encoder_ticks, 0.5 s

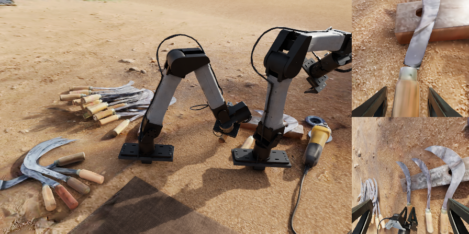R joints -59 85 80 -80 -42 -14, 233 -386 276, 61 28 -74, -46 -64 -62, 98. L joints -75 113 48 2 -39 -42, 199 -117 39, 70 -19 -69, -35 -93 -9, 51. Camera -742 54 701, 84 6 -54, 7 -100 0
1380,3012,2957,1143,1573,1892,98,1193,3329,2596,2073,1607,1567,51

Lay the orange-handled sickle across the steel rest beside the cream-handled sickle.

1380,3012,2957,1143,1573,1892,98,1186,3280,2602,1979,1613,1562,52
